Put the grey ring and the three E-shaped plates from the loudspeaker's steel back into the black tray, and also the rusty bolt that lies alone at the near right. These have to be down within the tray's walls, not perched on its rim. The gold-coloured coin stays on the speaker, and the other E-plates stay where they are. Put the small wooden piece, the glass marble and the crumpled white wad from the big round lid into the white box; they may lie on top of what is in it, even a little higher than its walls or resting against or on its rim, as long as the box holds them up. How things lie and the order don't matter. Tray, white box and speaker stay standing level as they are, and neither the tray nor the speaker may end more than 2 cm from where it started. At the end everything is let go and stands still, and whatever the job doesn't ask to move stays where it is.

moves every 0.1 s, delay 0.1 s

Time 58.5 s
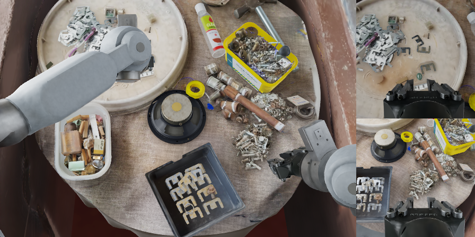C567 R553725321480590539590501543030e647626261 L473743390499591542600500502030e416644296

hold
L499504503
L499509506
L498511507
L497511507
L497508506e506493505
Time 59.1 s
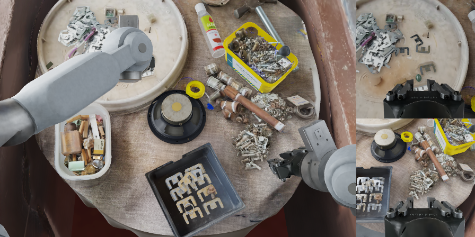C567 R553725321480590539590501543030e647626261 L473748392500591542600499502030e418645297

L497506504e504491505
L496500505501500501476
L498498503501499500476
L500498503501500500486
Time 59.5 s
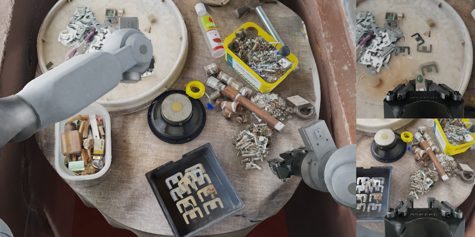C567 R553725321480590539590501543030e647626261 L473749393499591542600500502013e420643298

L500498502500500500494e501494502
L499498502500500500494e500494502
L499498503501500500494
L499499502
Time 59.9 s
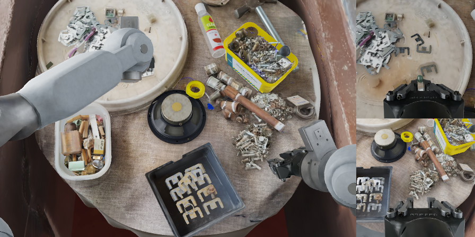C567 R553725321480590539590501543030e647626261 L473749393499590543600500502013e420643298

hold
hold
hold
L499488500
L499476500
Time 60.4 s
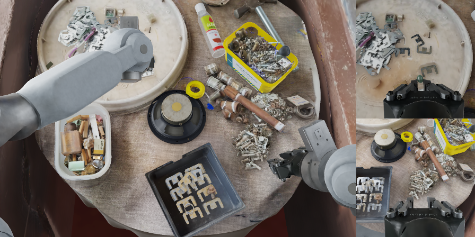C567 R553725321480590539590501543030e647626261 L472748393499591542600500502013e418641297

L491464489499497500490
L484460476497495499490
L473473462497494499490
L468487452496494499490
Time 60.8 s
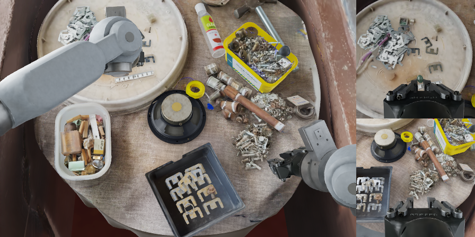C567 R553725321480590539590501543030e647626261 L461734382496592538599500512013e405635290

L466497445495494499490
L466495447496493499490
L466497447496493499490
L465499447495493499490
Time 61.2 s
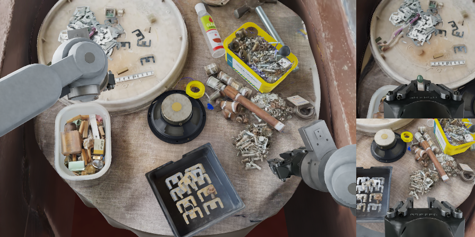C567 R553725321480590539590501543030e647626261 L444733360493595532597500523013e390633278

L473517458497497500490
L481533470499500500490
L493536479
L497528492e501516497
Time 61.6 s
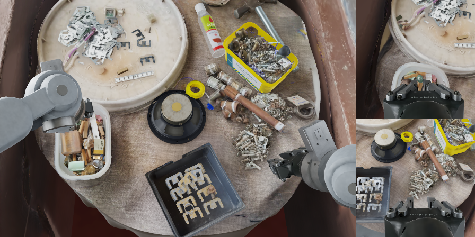C567 R553725321480590539590501543030e647626261 L437743350492595529597500525013e384634270

L501513501e502512500
L501505499
L500499502
hold
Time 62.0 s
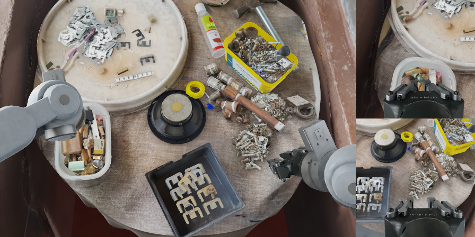C567 R553725321480590539590501543030e647626261 L437746350492595529597500525013e384637269

hold
L500500501500500500514
L500499500500500500513
L501488500500500500510
L501476500
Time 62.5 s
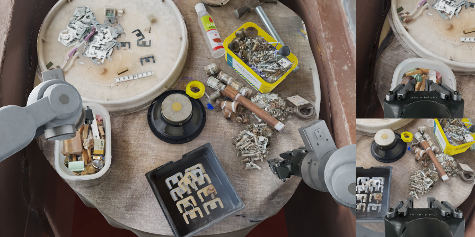C567 R553725321480590539590501543030e647626261 L437744350492595529597500525025e385635271

L510466518500498500500
L520465531499496499500
L530478547498494498508
L529493553496491499508
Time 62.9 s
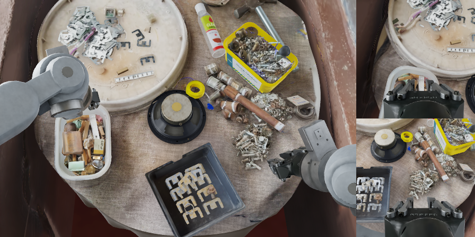C567 R553725321480590539590501543030e647626261 L448734363493597525595499531029e395636281

L529502555495490499512e553517547
L526502558496489499508e558519542
L522513550496489498507
L518520545496490499500
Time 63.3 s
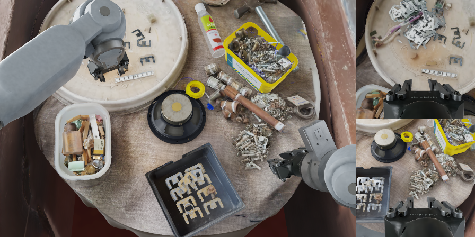C567 R553725321480590539590501543030e647626261 L462736384492598518591499542040e415640295

L504524527497493500500
L495524513499496500500
L489515504e507513499
L498505500e503509498
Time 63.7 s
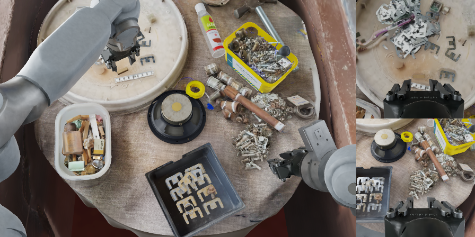C567 R553725321480590539590501543030e647626261 L461744389491598516589500546041e426644300

L503499500
hold
hold
hold
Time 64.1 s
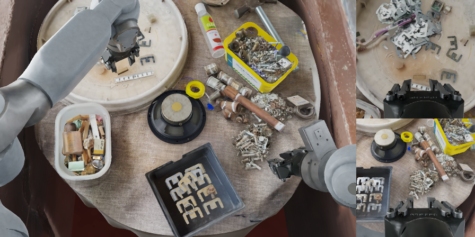C567 R553725321480590539590501543030e647626261 L462744389492598516588500547041e427646300

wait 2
L500505501500499500500
L499509502500498500500
L498511502
L497511502
L497509501
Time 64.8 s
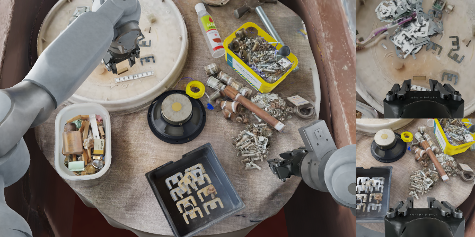C567 R553725321480590539590501543030e647626261 L462748390492598516588500548041e429647300

L498506500
L499503501500499500477
L500502501500499500477
L500501500500500500484
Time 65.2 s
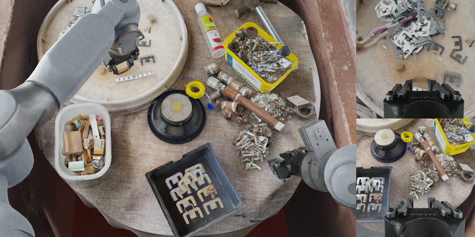C567 R553725321480590539590501543030e647626261 L462749390491598516587500549028e430648300

L499500500500500500491
L499500500500500500491
L499501500500500500491
L499491500
L499481500
L496467493
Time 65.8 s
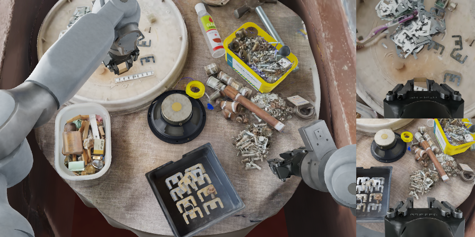C567 R553725321480590539590501543030e647626261 L461744389491598515587501549028e425646299

L495459484
L490470467502502500490
L489482454502503500490e447503468
L487492444501503500490e450507463
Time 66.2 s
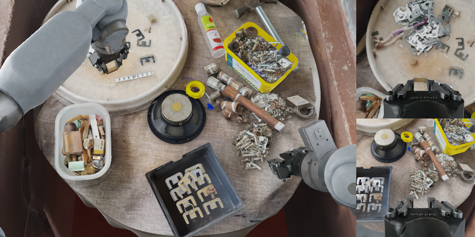C567 R553725321480590539590501543030e647626261 L454734377490598516587501550028e411643292

L490494445502503499490
L488497445502503500490
L486501444
L491516457
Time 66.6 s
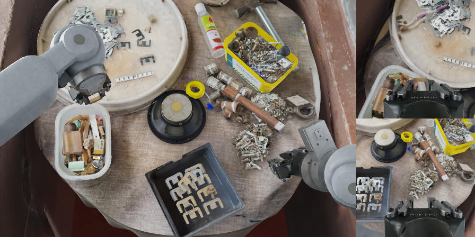C567 R553725321480590539590501543030e647626261 L446734355490598519588500548028e394644278

L495529472
L500528485
L498521494
L500510501
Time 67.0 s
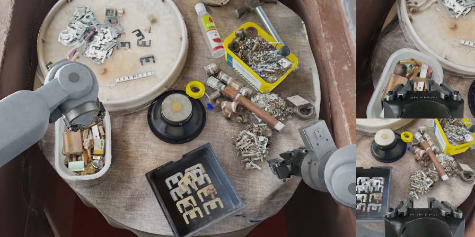C567 R553725321480590539590501543030e647626261 L444744348491598519588499547028e389646272

L500504500
hold
hold
L500499501500500500514
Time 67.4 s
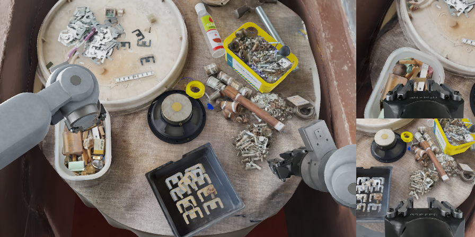C567 R553725321480590539590501543030e647626261 L444745348491598519588500547028e389647272

L500499501500500500513
L500489501500500500510
L501479501
L499465497
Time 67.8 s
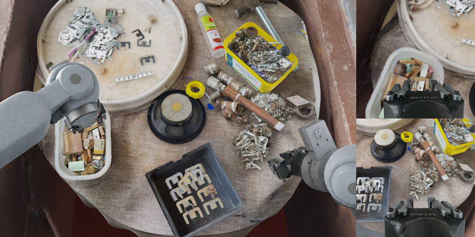C567 R553725321480590539590501543030e647626261 L444741348490598518588500547040e388645271

L497458491
L495462481
L495470471
L495483471
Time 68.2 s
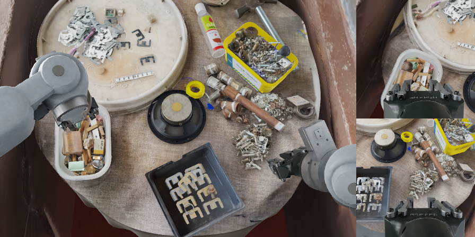C567 R553725321480590539590501543030e647626261 L441727340490598518588500548040e384640267

L498490479e489486486
L499496489e495490494
L499498496
hold
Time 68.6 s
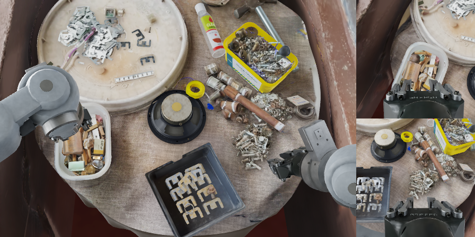C567 R553725321480590539590501543030e647626261 L441725335490598519588500547040e380636262

hold
hold
hold
hold
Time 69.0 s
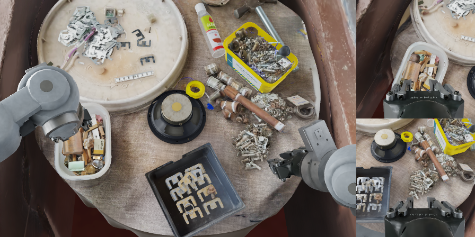C567 R553725321480590539590501543030e647626261 L441725335491598519588500547040e380636262

hold
hold
hold
hold
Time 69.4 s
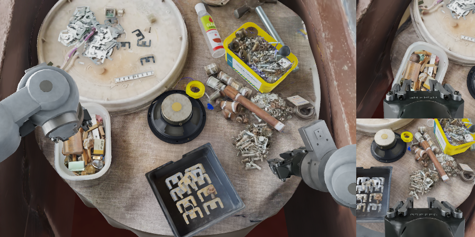C567 R553725321480590539590501543030e647626261 L441725335491598519588500547040e380636262

hold
hold
hold
hold
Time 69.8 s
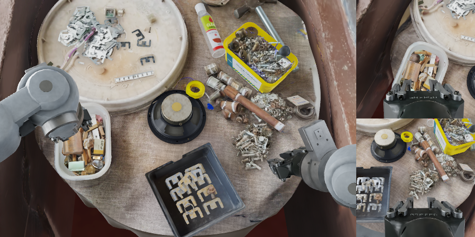C567 R553725321480590539590501543030e647626261 L441725335491598519588500547040e380636262

done
